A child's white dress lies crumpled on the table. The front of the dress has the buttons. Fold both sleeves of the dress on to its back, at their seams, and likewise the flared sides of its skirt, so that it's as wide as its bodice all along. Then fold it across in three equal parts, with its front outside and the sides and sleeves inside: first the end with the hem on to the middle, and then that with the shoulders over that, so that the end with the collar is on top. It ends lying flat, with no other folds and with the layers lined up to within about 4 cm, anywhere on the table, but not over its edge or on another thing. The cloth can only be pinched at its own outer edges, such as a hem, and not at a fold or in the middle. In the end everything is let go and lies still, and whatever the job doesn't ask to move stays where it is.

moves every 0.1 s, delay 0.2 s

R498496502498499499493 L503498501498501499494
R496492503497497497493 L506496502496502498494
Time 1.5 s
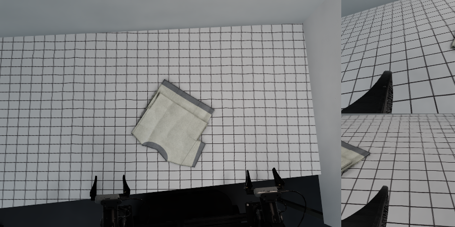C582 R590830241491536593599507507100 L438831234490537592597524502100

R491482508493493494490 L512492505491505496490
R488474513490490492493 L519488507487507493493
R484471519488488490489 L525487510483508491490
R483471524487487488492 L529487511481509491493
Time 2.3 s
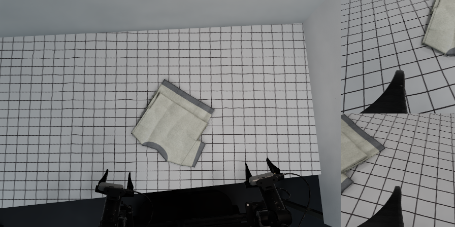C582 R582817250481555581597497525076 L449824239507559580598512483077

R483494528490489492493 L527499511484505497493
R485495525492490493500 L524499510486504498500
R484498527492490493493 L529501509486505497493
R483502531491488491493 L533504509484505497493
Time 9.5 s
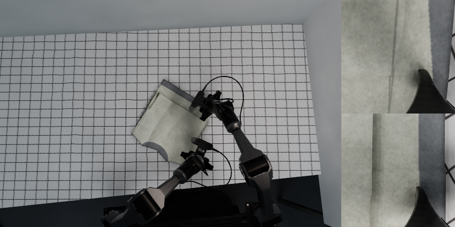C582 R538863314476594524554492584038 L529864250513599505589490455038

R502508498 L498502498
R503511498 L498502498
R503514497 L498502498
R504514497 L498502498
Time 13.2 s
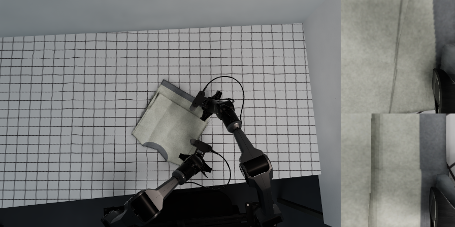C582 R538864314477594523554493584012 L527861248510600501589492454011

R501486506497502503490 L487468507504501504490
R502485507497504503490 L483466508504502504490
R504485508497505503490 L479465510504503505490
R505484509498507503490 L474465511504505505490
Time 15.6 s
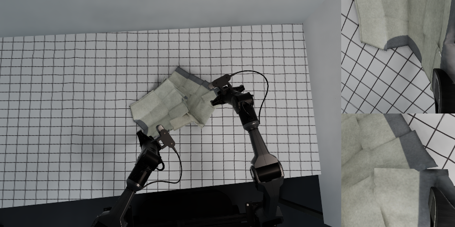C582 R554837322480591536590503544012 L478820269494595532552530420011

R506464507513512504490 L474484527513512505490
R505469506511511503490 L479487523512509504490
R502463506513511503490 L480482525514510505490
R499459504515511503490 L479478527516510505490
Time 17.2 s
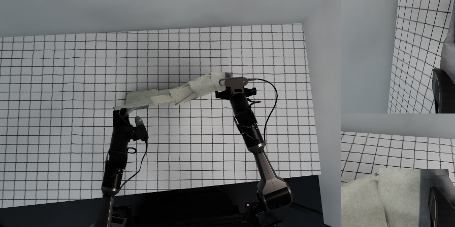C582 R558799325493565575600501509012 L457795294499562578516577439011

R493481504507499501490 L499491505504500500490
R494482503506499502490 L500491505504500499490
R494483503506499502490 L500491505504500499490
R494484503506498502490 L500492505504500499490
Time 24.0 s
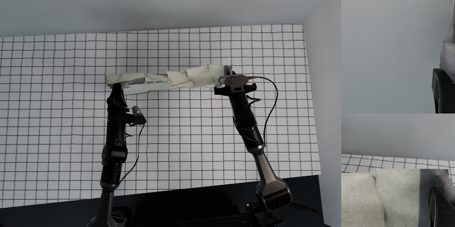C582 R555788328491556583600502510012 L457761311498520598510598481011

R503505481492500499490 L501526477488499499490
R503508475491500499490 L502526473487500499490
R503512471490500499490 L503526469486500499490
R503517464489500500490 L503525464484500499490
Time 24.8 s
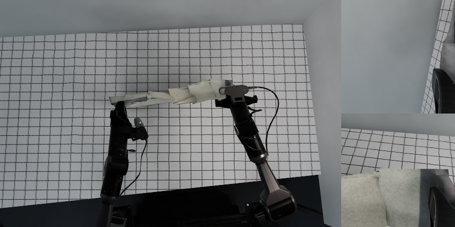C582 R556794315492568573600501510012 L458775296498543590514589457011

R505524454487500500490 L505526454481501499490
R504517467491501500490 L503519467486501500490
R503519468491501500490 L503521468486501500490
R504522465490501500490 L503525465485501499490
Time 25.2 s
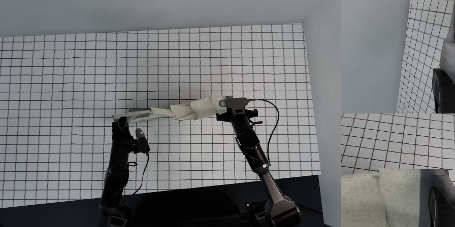C582 R558800302493576565599500511012 L459780283498559581516580442011

R504520470491501500490 L503523469487501499490
R504523468490501500490 L503527468487501499490
R504527466490501500490 L504530467486501499490
R504525468490501500490 L503528470487501499490
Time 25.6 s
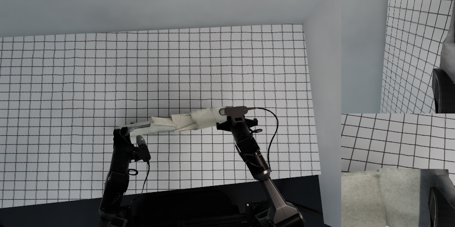C582 R559806294494580559599500510012 L460786275499568573517572433011

R504527467490501500490 L503530468486500499490
R504528465489501500490 L503532466485500498490
R504526468490501500490 L503529468486500499490
R504527467490501500490 L503530466485500499490
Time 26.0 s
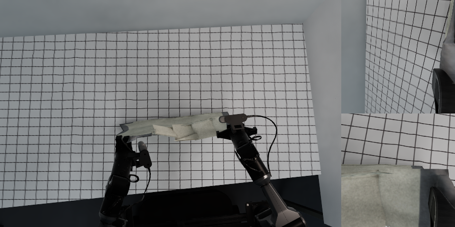C582 R560813285494585552599500510012 L461793267500576565517564425011

R504528466490501500490 L503530466485501499490
R503525469491501500490 L502529468486500498490
R502522472492501500490 L502526470488501499490
R502519476493501501490 L502523473489501499490
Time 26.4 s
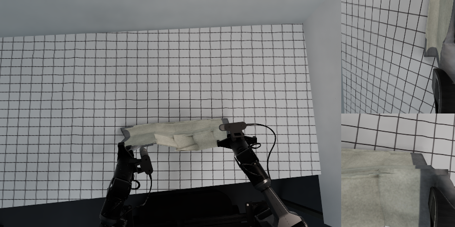C582 R561822275496590544600500510012 L462801259500584554518553418011

R502517478494501501490 L502520475490501499490
R501514481494501501490 L501518478491500499490
R501512484495501501490 L501516480492500500490
R501509487496500501490 L501513483493500500490
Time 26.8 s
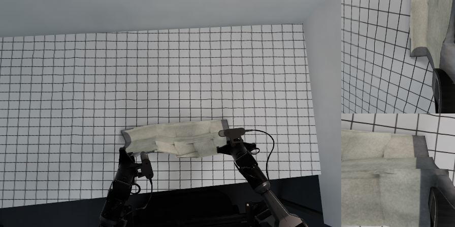C582 R562827269496592538600500510012 L462807253502588547519546413011

R501508487496500500490 L501512484493501500490
R501508487497500500490 L500511484494501500490
R501508487496501500490 L500512483493501500490
R502509487496501500490 L500512483493501500490
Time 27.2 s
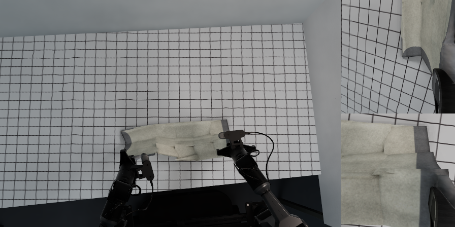C582 R562830266496593536600500510012 L463809251502590544520543412011

R502507489497501500490 L500510485494501500490
R502506491 L500508487495501500490
R502503493 L500507488496501500490
R501502494 L500506489496501500490
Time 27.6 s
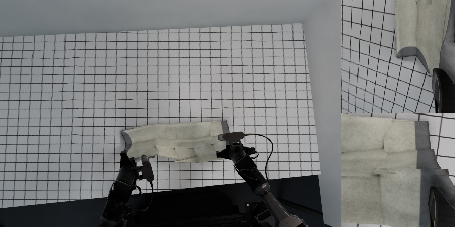C582 R562831264497594534600500510012 L463811249502591541520540411011

R501502494 L500506489496501500490
R502502494 L500504492497501500490
R501502495 L500503495
R501502496 L499501497
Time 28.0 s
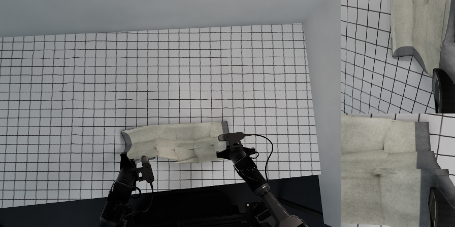C582 R562832264497594534600500509012 L463812247503592539520538410011

R501501497
R501501498
hold
hold
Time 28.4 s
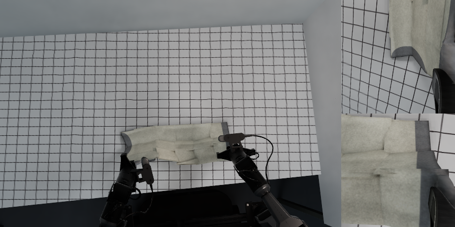C582 R562832263496594533600501509012 L463812246503592538519537409011

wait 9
R500497502 L500497502
R500494504501500501490 L500494504502500501490
R499488508503500501490 L500488508504500501490
R498482513505500501490 L499482512506500501490
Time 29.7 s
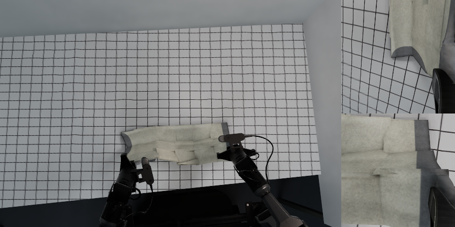C582 R562832263497595532600501509012 L463812246503592538519537409011

R498474519507500501490 L498474516509499501490
R499469523509500501490 L497469519510499502490
R500464528511500500490 L496464523512499502490
R500460532512500500490 L496460527514499502490
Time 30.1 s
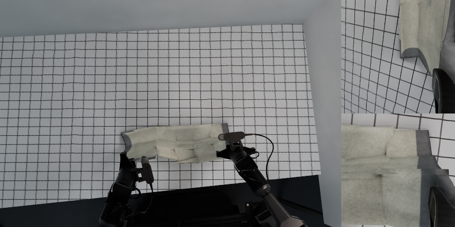C582 R561827266495593535600502509012 L463807249503590544519543411011

R501456537514500500490 L496457532516500503490
R501455540514500500490 L496454537518500503490
R500456543515500499490 L495453542520500504490
R500457544516500499490 L495452545522500503490
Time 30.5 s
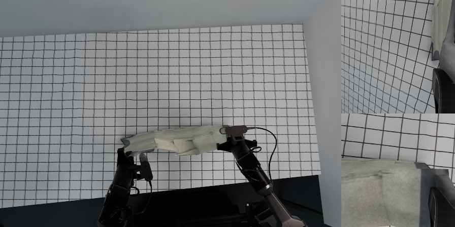C582 R559815275493588547600504509012 L462794256502582557518555419011

R500458546516500499490 L495453548522500503490
R500459548517500499490 L496454549523500503490
R498460550518499500490 L496457551523500503490
R498462551519499500490 L496460552524500503490
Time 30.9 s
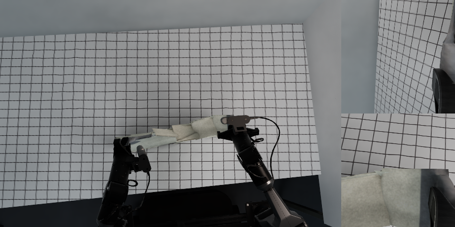C582 R558802287492580560600503509012 L461781269501569573516572432011

R498466551518499500490 L495465551523500503490
R498470549517500500490 L496468550521500503490
R499477539514500500490 L497475539516500502490
R499479539514500500490 L497477539516500502490
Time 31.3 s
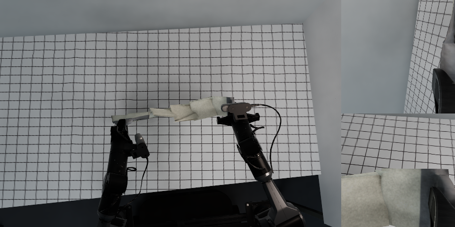C582 R557791302491569572600503509012 L459771283499551586514585450011

R499478542514500500490 L497478542516500501490
R500480537512500500490 L498480536514500501490
R500481539513500501490 L498481538514500500490
R499481542514500501490 L497482541515500500490
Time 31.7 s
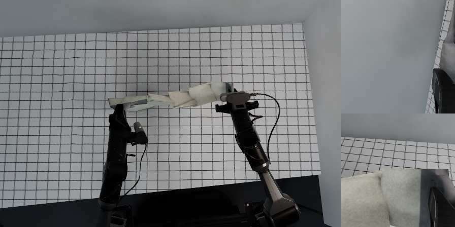C582 R556787313491560580599502510012 L458766295498538592512592462011

R500483535512500500490 L498484535513500500490
R500484535511500500490 L498486535512501500490
R500485534511500500490 L498487534511501500490
R501486530510500500490 L499488528510501500490
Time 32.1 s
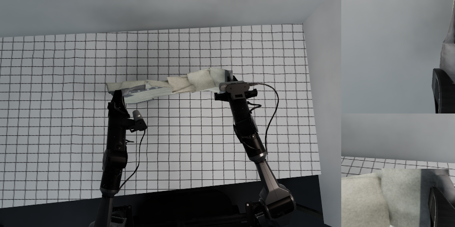C582 R555784324490552585599502510012 L457764306497528596511595472011

R501488527509500500490 L500490525509501500490
R502488524508500500490 L500490523508501500490
R502488523508500500490 L500490522507501500490
R502489517507500500490 L500491516506501500490
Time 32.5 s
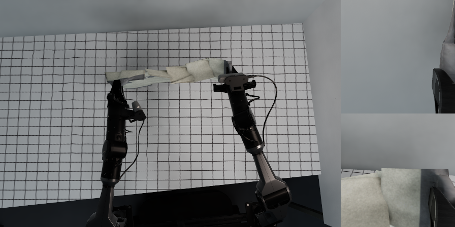C582 R554783332490546588599502510012 L456763315497521598510597479011

R502489515507500500490 L501492514505501499490
R502489514507500500490 L501491513505501499490
R503489515507500500490 L501491513505501499490
R503489514506500499490 L501492513505501500490
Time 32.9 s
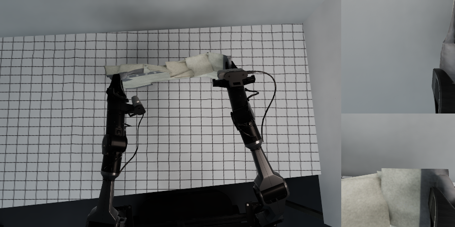C582 R553782337490543590599502510012 L456763319497518598510598482011

R503490514506500499490 L501492512505501500490
R503490513506500499490 L501492512505500500490
R503491510505500500490 L501492509504501499490
R504491508505500500490 L501493507504501499490
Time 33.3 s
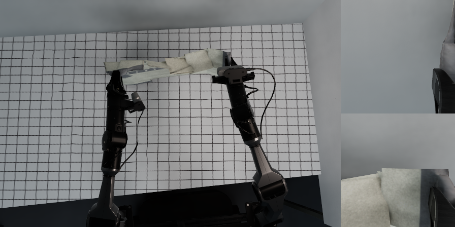C582 R553782340490541591599502510012 L455763322497517599509598484011

R504490506504500499490 L502493505503501499490
R504490506504500499490 L502493504503501499490
R504491505504500499490 L502493504503501499490
R504493505503500499490 L502494504503501499490
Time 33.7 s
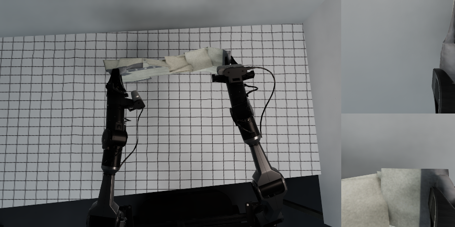C582 R553781341490540591599502510012 L455762323496516599509598485011

R503494504503500499490 L502495503
R502495503 L501496502
R500497501 L500498501
R500498501
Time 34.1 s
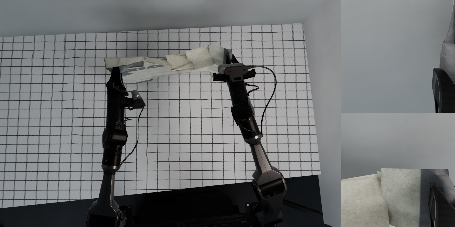C582 R554780342490538592599502510012 L456761324497514599510599487011

hold
hold
hold
hold
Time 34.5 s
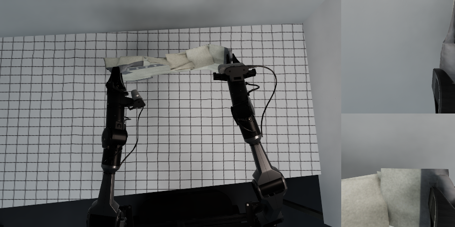C582 R554779342490537592599501510012 L456761324497513599510599487011

hold
hold
hold
hold
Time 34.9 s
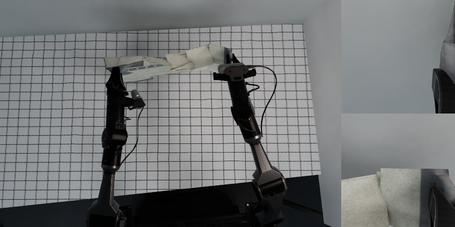C582 R554779342490537592599501510012 L456761324497513599510599487011

hold
hold
hold
hold
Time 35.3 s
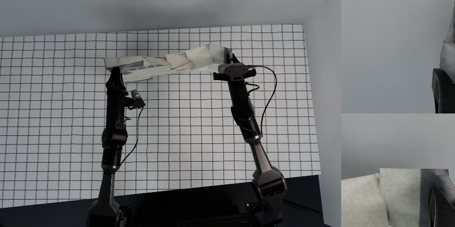C582 R554779342490537592599501510012 L456761324497513599510599487011

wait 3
R500502499499500500490 L500501499
R500504498498500500490 L500503498499500500490
R500509495495500500490 L501506496497500500490
R500514493493500500490 L501509494495500500490
R501520490490500499490 L501513492494500500490
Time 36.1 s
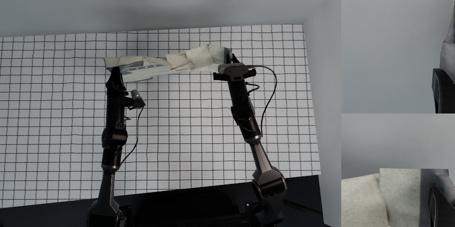C582 R554779342490537592599501510012 L456761324497513599510599487011

R502523488488500499490 L501515489493500499490
R502524484487500499490 L501514486492500499490
R503522482487501499490 L501512484492500499490
R503519478488501499490 L502510479491500499490
